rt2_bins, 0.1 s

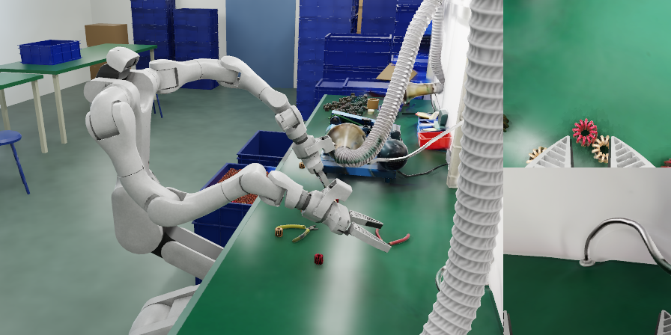R 518 -219 134, 91 3 -42, 2 -100 -2, 119. L 396 274 63, 47 13 -87, 27 -96 0, 30. Base. Camera 280 -1521 805, -10 93 -34, 99 10 0

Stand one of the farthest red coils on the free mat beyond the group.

0 128 128 128 128 128 128 3 133 131 129 129 127 130 189 128 128 128
